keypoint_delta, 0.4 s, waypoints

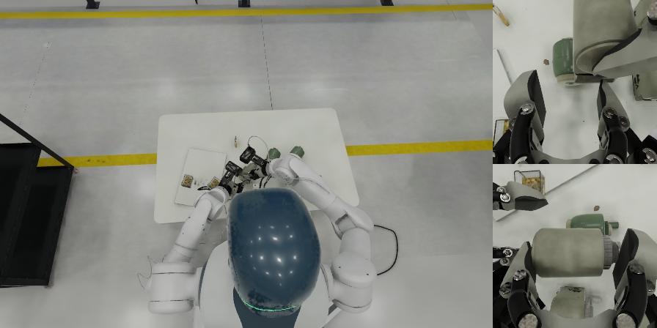R 38 1137 481, -57 76 30, 56 10 82, 86. L -12 1174 453, 47 55 68, 82 1 -57, 59. Camera 1298, 2 91 41, 100 -2 0

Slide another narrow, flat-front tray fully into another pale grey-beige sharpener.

R501500499522504533476497466 L497499496496500501503501496
